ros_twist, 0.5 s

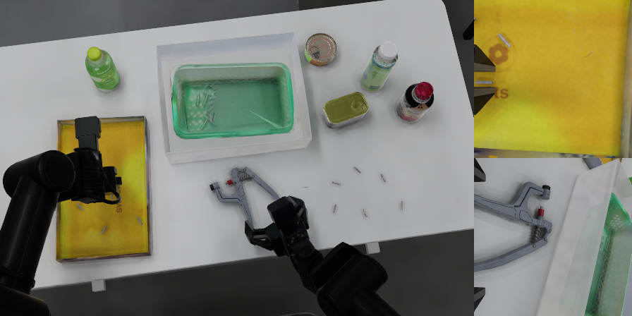R 396 -61 34, 69 34 -64, 44 -90 0, 101. L 471 294 41, 11 1 -99, 5 -100 0, 17. Camera 144 24 1368, 27 -2 -96, -7 -100 0

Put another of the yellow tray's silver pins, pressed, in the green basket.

right_twist: {linear: {x: 0.040, y: 0.018, z: -0.017}, angular: {x: 0.00, y: 0.01, z: -0.05}}
right_gripper: {position: 0.107}
left_twist: {linear: {x: 0.006, y: 0.000, z: -0.025}, angular: {x: 0.00, y: 0.00, z: 0.00}}
left_gripper: {position: 0.016}
